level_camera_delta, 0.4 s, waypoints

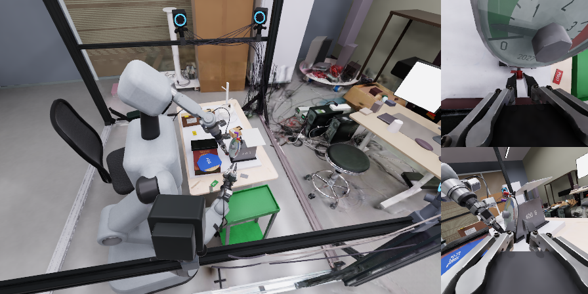R 98 975 819, 32 -13 94, 90 35 -26, 17. L 48 1027 957, 37 92 -14, 30 -25 -92, 14. Camera 1070, 1 71 71, 100 -1 0

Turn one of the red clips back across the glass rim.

R500499500500500500501 L499501500507503502486
